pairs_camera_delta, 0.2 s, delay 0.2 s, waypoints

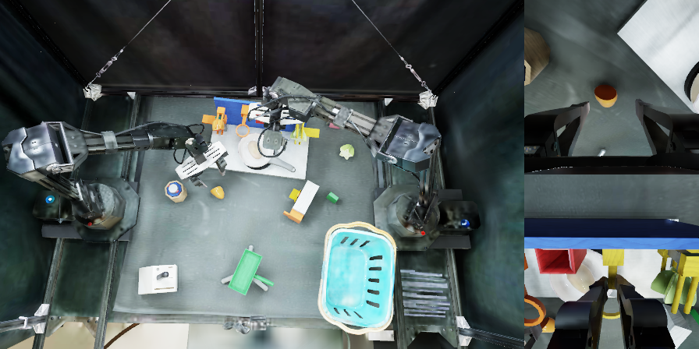R 38 -141 994, -1 30 95, 99 12 -3, 5. L -151 15 1014, 16 48 86, 81 -56 16, 55. Camera 1043, 1 -30 -95

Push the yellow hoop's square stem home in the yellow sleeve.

R: position x=+4 y=-4 z=+1 rotation rx=+0.4 ry=+0.0 rz=+1.1 grip=-5 | L: position x=-3 y=+11 z=+2 rotation rx=-1.2 ry=-0.6 rz=+1.4
